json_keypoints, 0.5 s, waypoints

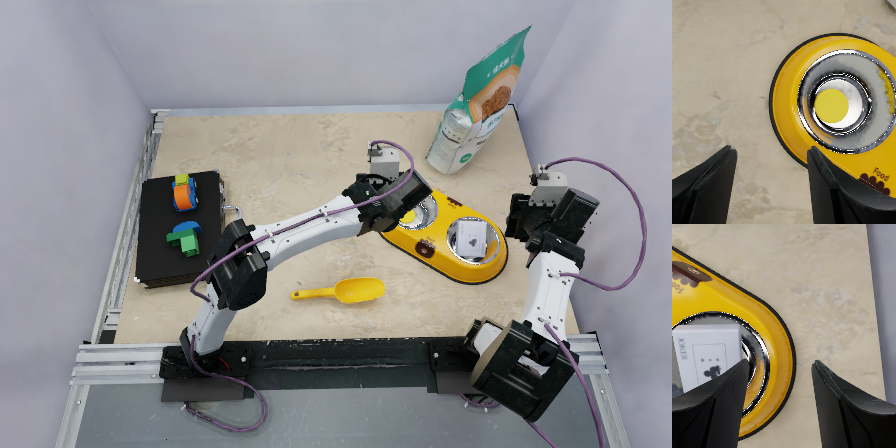R 276 -421 151, 79 -8 -60, -7 -100 4, 48. L 327 -98 162, 77 -5 -63, -3 -100 5, 50. Camera -158 4 979, 46 0 -89, -2 -100 -1
{"right": {"points": [180.9, -411.0, 223.4, 278.8, -387.2, 150.0, 273.8, -454.6, 152.6]}, "left": {"points": [234.2, -91.7, 238.1, 325.8, -133.0, 163.6, 327.7, -62.9, 160.3]}}

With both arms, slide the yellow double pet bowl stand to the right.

{"right": {"points": [178.1, -408.1, 241.8, 275.4, -379.5, 169.3, 272.7, -447.3, 170.7]}, "left": {"points": [226.1, -77.3, 252.7, 319.3, -116.1, 178.8, 320.1, -45.7, 176.5]}}
